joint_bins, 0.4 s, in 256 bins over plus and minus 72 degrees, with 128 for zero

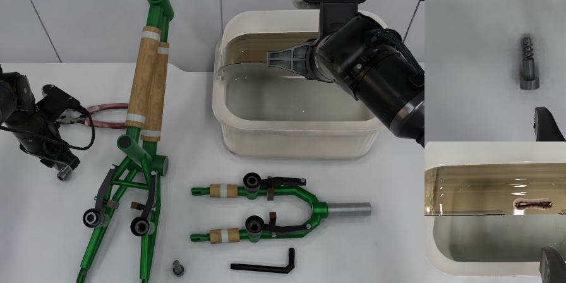R joints 32 106 -102 -29 57 42, 468 -129 319, 64 -1 -76, -2 -100 -1, 12. L joints 5 124 -90 0 55 38, 434 347 92, 7 1 -100, -54 -84 -5, 28. Camera -13 -8 852, 54 6 -84, 3 -100 -5

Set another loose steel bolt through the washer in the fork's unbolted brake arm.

128 128 128 128 128 128 31 129 133 124 128 131 127 70
